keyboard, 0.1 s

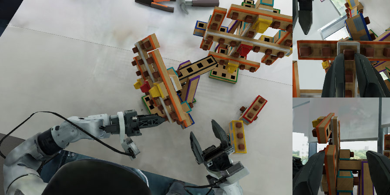R 134 489 119, -42 -53 74, 88 -3 48, 55. L 37 546 162, 97 17 17, -23 85 48, 13. Camera 687, 0 92 38, 100 0 0

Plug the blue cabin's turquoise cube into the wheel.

L> a1 f1 w1 i1 x13
